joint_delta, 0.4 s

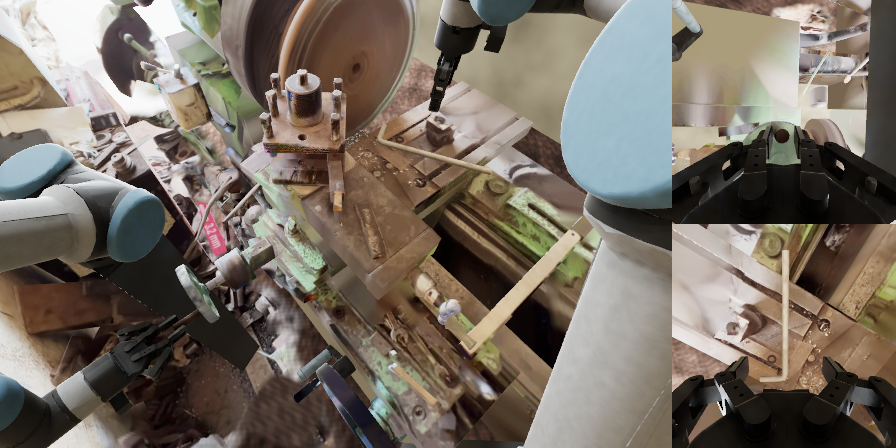R joints -152 -57 71 -104 -90 111, 570 -26 176, 0 -1 -100, -99 -12 0, 85. L joints -355 -43 134 -105 -74 2, -77 264 -89, 95 -20 -22, 20 98 -2, 26. Camera -73 -130 603, 48 27 -84, 49 -87 0

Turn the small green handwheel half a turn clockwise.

R500500500500500500501 L500502506516435809499
